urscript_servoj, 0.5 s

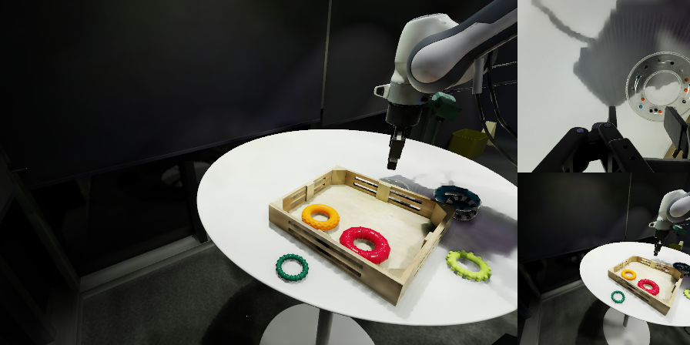R joints -21 31 17 -103 -14 131 -29, 649 -71 72, 0 0 -100, -54 84 0, 50. Camera 279 551 396, 77 -42 -48, -49 -87 -4
servoj([-0.3687, 0.5326, 0.2881, -1.8044, -0.2382, 2.2920, -0.5147])
rq_move(112)

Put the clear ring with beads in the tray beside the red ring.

servoj([-0.3874, 0.5002, 0.2991, -1.8427, -0.2254, 2.3036, -0.5596])
